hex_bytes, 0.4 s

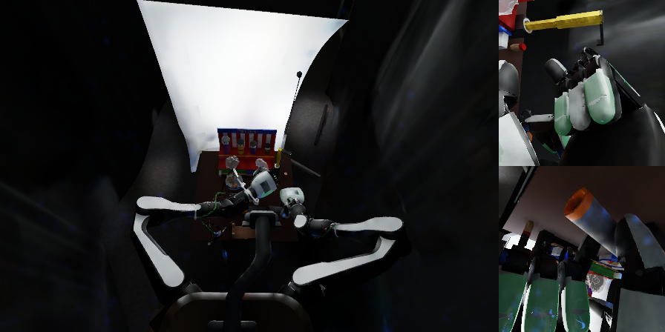R 154 1070 453, -68 73 3, -4 0 -100, 20, tips 47 94 67, 47 49 71, 21 76 6, 35 74 -11, 48 72 -25. L 70 981 567, 30 81 50, 82 -48 30, 32, tips 30 -100 74, 31 -41 76, 20 -73 13, 36 -71 1, 49 -73 -16. Camera 1123, 1 84 54, 100 -1 0

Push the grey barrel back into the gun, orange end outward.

800800800800800800FFF80080080080080080080080080080080080080080080075F6797D68B865F4E1970800800800800800800800800800800800800800800800
